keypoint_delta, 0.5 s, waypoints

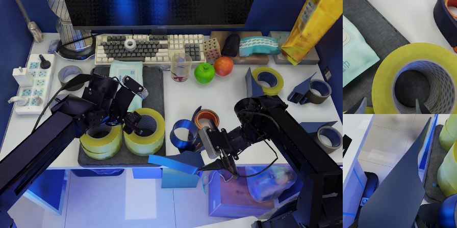R 117 696 271, -78 57 -27, -33 -1 94, 41. L -77 692 407, 40 80 46, 76 -1 -65, 47. Camera 858, 5 86 51, 100 -6 0

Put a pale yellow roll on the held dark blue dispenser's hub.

R500500500486500538514500461 L510546513486501521483499503
